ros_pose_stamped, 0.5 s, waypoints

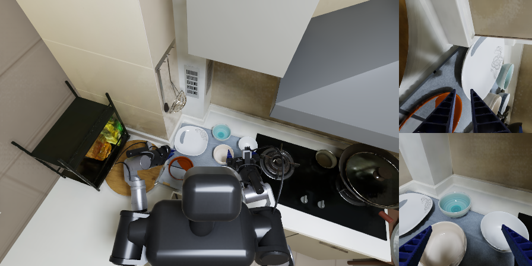R 434 -214 152, 94 16 -29, 16 -99 -2, 103. L 462 139 63, 56 -51 -65, 49 -43 76, 24. Camera -93 18 1225, 51 -2 -86, -1 -100 2
right_pose: {position: {x: 0.4341, y: -0.2139, z: 0.1518}, orientation: {x: -0.802, y: -0.060, z: -0.592, w: 0.056}}
right_gripper: {position: 0.1034}
left_pose: {position: {x: 0.4620, y: 0.1395, z: 0.0633}, orientation: {x: 0.830, y: 0.370, z: 0.168, w: 0.382}}
left_gripper: {position: 0.0238}

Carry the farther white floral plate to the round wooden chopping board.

right_pose: {position: {x: 0.4200, y: -0.1865, z: 0.1414}, orientation: {x: -0.799, y: -0.033, z: -0.566, w: 0.200}}
right_gripper: {position: 0.0473}
left_pose: {position: {x: 0.4857, y: 0.1214, z: 0.0342}, orientation: {x: 0.831, y: 0.370, z: 0.167, w: 0.382}}
left_gripper: {position: 0.0230}
